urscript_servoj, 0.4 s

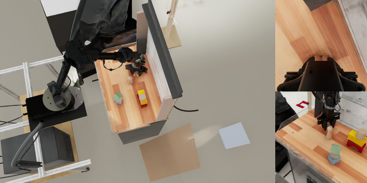R joints 11 29 12 3 49 -56, 348 54 19, 1 0 -100, 89 -45 1, 25. Camera 237 -371 1095, 8 29 -95, 96 -27 0
servoj([0.1960, 0.5022, 0.2126, 0.0542, 0.8539, -0.9760])
rq_move(141)

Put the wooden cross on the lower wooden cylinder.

servoj([0.1902, 0.4561, 0.1956, 0.0547, 0.9240, -0.9916])
rq_move(195)
